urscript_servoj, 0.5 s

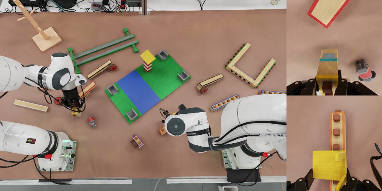R joints 122 8 -43 -152 -24 153 160, 125 -143 41, 24 -13 -96, -83 -55 -13, 64. L joints -10 -7 -13 -163 -12 127 -8, 191 417 69, -50 3 -87, -7 -100 0, 32. Camera -87 15 1036, 35 1 -94, -1 -100 -1
servoj([2.1214, 0.1413, -0.7534, -2.6582, -0.4240, 2.6716, 2.7884]) # right
rq_move(69) # right
servoj([-0.1824, -0.1190, -0.2188, -2.8471, -0.2009, 2.2135, -0.1462]) # left
rq_move(162) # left

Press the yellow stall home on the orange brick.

servoj([2.2114, 0.2756, -0.8000, -2.6561, -0.2666, 2.7544, 2.6995]) # right
rq_move(183) # right
rq_move(254) # left
